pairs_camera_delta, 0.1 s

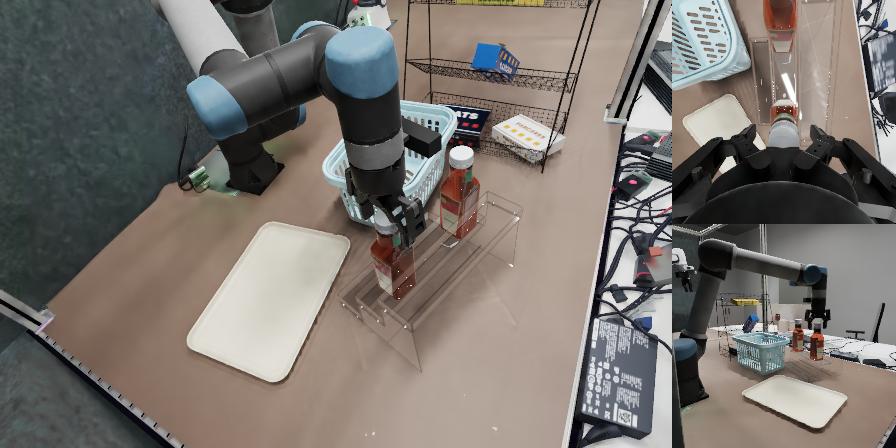R 83 6 615, 20 65 73, 62 49 -61, 85. Camera 724, -20 -66 -73

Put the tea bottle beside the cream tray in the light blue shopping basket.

position x=+0 y=+0 z=+0 rotation rx=+0.0 ry=-0.1 rz=-0.2 grip=-41
